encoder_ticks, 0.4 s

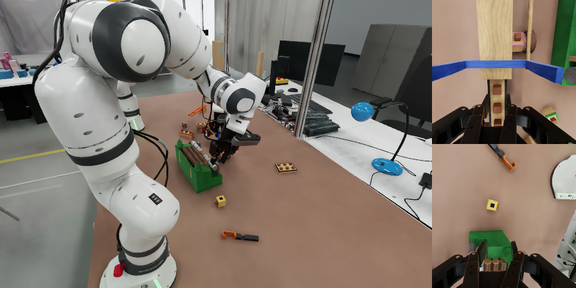R joints 32 -10 -3 -140 15 114 96, 310 -292 201, -36 10 -93, -91 -26 32, 50. L joints -37 33 -11 -98 9 126 30, 459 65 100, -4 4 -100, -99 -15 3, 32. Camera 53 -936 716, 30 79 -53, 93 -36 0
2407,1934,2010,456,2221,3344,3143,50,1626,2420,1926,928,2146,3487,2393,32

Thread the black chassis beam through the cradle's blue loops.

2407,1934,2010,456,2221,3344,3143,50,1628,2414,1924,917,2141,3490,2395,0
